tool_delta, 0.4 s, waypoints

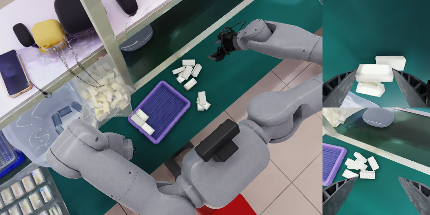R 252 898 504, -48 84 24, 46 1 89, 82. L -227 1039 15, -26 97 -2, 8 0 -100, 71. Camera 1089, 0 97 23, 100 0 0

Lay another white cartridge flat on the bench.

L500498501500500500487
